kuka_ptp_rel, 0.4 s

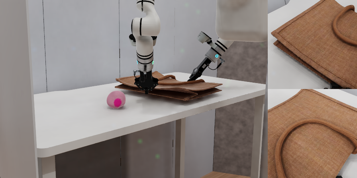R joints 2 107 -115 -87 46 40 -33, 336 -144 30, 47 41 -78, 69 -73 3, 0. L joints -79 -103 64 -85 -135 -62 178, 333 130 30, 40 -47 -78, -77 -64 -1, 0. Camera -639 1169 322, 69 -69 -19, -71 -71 0

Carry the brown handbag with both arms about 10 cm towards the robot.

R: PTP_REL {A1 0.87, A2 0.14, A3 -0.90, A4 3.99, A5 2.94, A6 -2.94, A7 -3.16}
L: PTP_REL {A1 1.98, A2 -1.32, A3 0.06, A4 3.43, A5 0.03, A6 1.16, A7 -0.52}
